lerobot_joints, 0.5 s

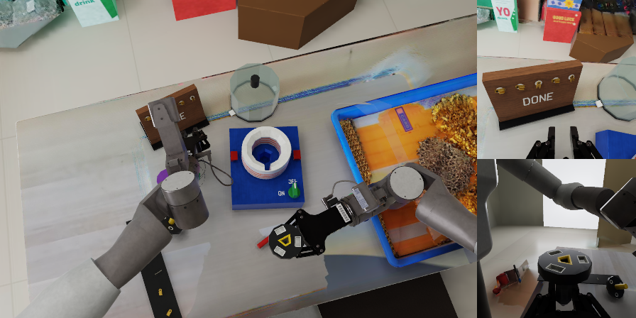R joints 18 62 -53 -93 58 -29 69, 271 -95 165, -15 99 1, 99 15 1, 20. L joints -55 21 77 -87 -97 13 55, 576 3 97, 75 -21 -63, -12 -97 19, 19. Camera 160 26 985, 34 -11 -93, -31 -95 0
{"right_j1.pos": 18.4, "right_j2.pos": 62.0, "right_j3.pos": -52.5, "right_j4.pos": -93.2, "right_j5.pos": 57.6, "right_j6.pos": -29.2, "right_j7.pos": 69.3, "right_grip.pos": 28, "left_j1.pos": -55.4, "left_j2.pos": 20.6, "left_j3.pos": 77.4, "left_j4.pos": -86.8, "left_j5.pos": -96.7, "left_j6.pos": 12.8, "left_j7.pos": 55.4, "left_grip.pos": 27}

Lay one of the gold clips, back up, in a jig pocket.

{"right_j1.pos": 18.4, "right_j2.pos": 62.0, "right_j3.pos": -52.5, "right_j4.pos": -93.2, "right_j5.pos": 57.6, "right_j6.pos": -29.2, "right_j7.pos": 69.3, "right_grip.pos": 0, "left_j1.pos": -60.8, "left_j2.pos": 35.3, "left_j3.pos": 78.4, "left_j4.pos": -98.3, "left_j5.pos": -103.4, "left_j6.pos": 33.4, "left_j7.pos": 43.1, "left_grip.pos": 28}
